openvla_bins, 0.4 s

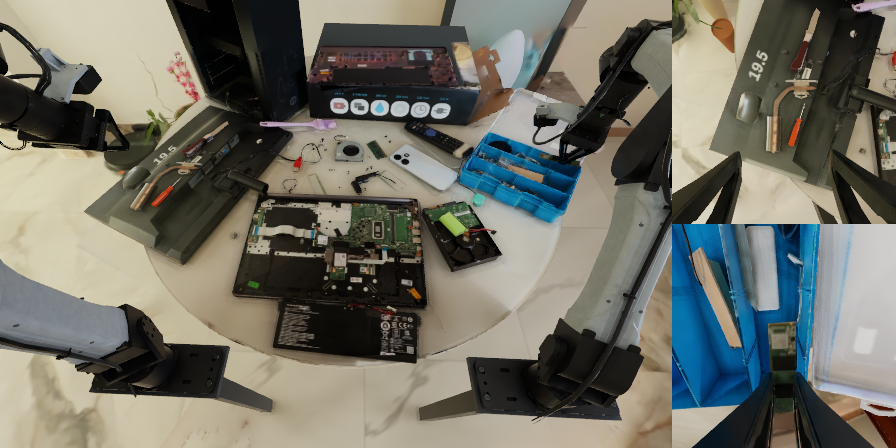R 509 -151 678, 5 54 84, 59 -69 41, 18. L -407 -142 532, 8 9 99, 99 9 -9, 70. Camera 556, -3 -57 -82

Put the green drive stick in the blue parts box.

129 133 135 127 128 128 0 128 128 128 128 128 128 183
